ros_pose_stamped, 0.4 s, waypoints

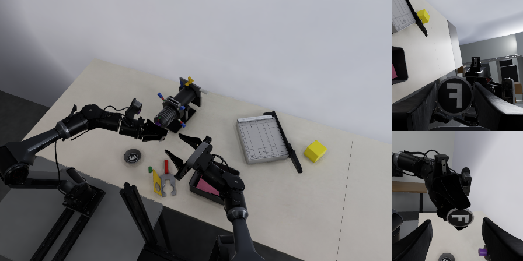R 165 -40 370, 28 96 5, 95 -28 14, 61. L 192 21 361, 25 -94 -25, -21 -30 93, 45. Camera -275 -278 1154, 54 21 -82, 36 -93 0
right_pose: {position: {x: 0.1651, y: -0.0399, z: 0.3699}, orientation: {x: -0.520, y: -0.450, z: -0.610, w: 0.394}}
right_gripper: {position: 0.0610}
left_pose: {position: {x: 0.1918, y: 0.0214, z: 0.3611}, orientation: {x: 0.789, y: -0.009, z: 0.164, w: 0.591}}
left_gripper: {position: 0.0445}

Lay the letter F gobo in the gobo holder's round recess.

right_pose: {position: {x: 0.1651, y: -0.0398, z: 0.3693}, orientation: {x: -0.521, y: -0.450, z: -0.608, w: 0.395}}
right_gripper: {position: 0.0615}
left_pose: {position: {x: 0.1825, y: 0.0226, z: 0.3788}, orientation: {x: 0.775, y: -0.016, z: 0.169, w: 0.608}}
left_gripper: {position: 0.0000}
